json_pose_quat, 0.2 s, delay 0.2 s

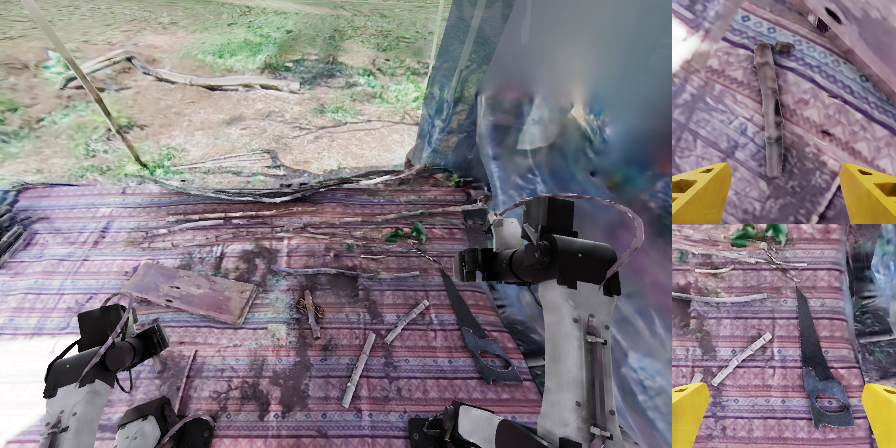R 274 -376 308, 49 1 -87, 1 -100 0, 94. L 166 415 108, 40 27 -87, 55 -84 -1, 64. Camera -50 -60 838, 64 1 -77, 1 -100 0
{"right": {"position": [0.274, -0.376, 0.308], "rotation": [0.002, -0.967, -0.002, -0.253], "gripper": 0.094}, "left": {"position": [0.166, 0.415, 0.108], "rotation": [0.075, -0.928, -0.275, -0.240], "gripper": 0.064}}

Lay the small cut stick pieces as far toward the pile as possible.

{"left": {"position": [0.155, 0.424, 0.092], "rotation": [0.086, -0.912, -0.323, -0.240], "gripper": 0.062}}
